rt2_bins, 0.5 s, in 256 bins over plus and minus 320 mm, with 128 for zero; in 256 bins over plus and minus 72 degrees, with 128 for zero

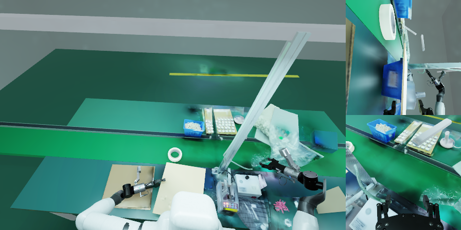R 459 -532 279, 68 40 -61, 50 -86 -1, 71. L 348 156 83, 36 -93 -8, 3 -7 100, 52. Camera -56 70 1248, 68 4 -73, 7 -100 1

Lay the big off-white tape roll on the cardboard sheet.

0 128 128 128 128 128 128 0 119 153 138 129 128 129 66
